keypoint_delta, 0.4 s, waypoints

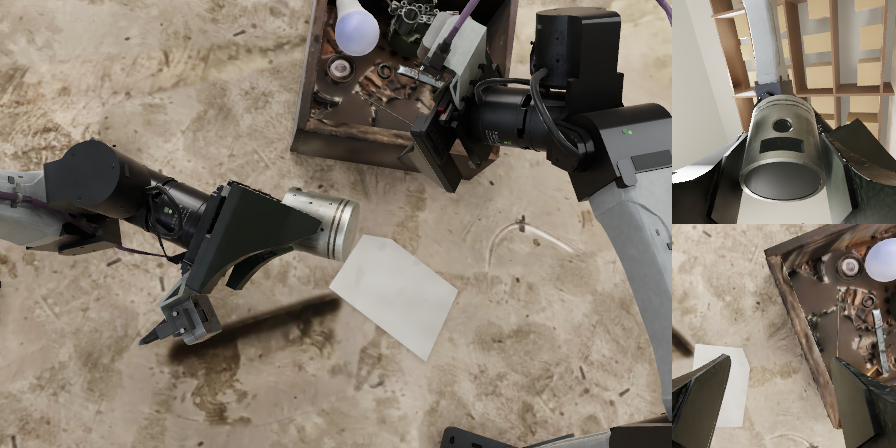R 212 646 268, -64 69 34, 48 1 88, 82. L 75 565 125, 86 -27 -43, 37 92 16, 57. Camera 866, 17 96 23, 99 -17 0

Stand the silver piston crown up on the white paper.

R485458359444383483415382506 L500500500485463493516539507
